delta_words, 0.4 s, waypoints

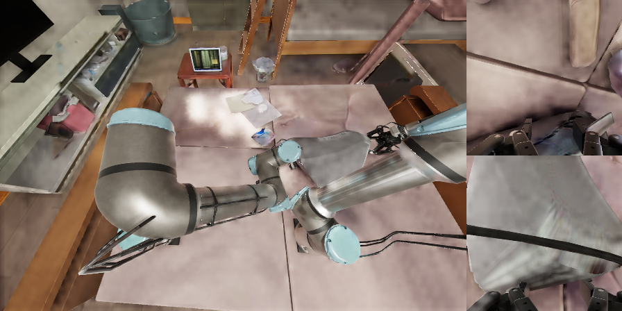R 729 676 362, -40 91 6, 3 -5 100, 68. L 292 673 304, 36 87 33, -30 -22 93, 56. Camera 766, -2 91 42, 100 2 0

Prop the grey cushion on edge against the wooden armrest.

R right 0 tipright 1 open 1 L right 8 down 13 near 5 ccw 1 open 1
